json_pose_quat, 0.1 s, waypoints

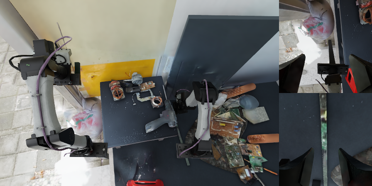R 323 -304 125, 31 7 -95, 18 -98 -1, 48. L 269 358 654, 46 2 -89, 2 -100 -1, 87. Camera -92 32 1255, 46 -1 -89, 1 -100 2
{"right": {"position": [0.323, -0.304, 0.125], "rotation": [0.022, -0.983, -0.091, -0.160], "gripper": 0.048}, "left": {"position": [0.269, 0.358, 0.654], "rotation": [0.008, -0.971, -0.010, -0.239], "gripper": 0.087}}

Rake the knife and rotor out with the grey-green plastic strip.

{"right": {"position": [0.329, -0.302, 0.114], "rotation": [0.019, -0.982, -0.088, -0.167]}}
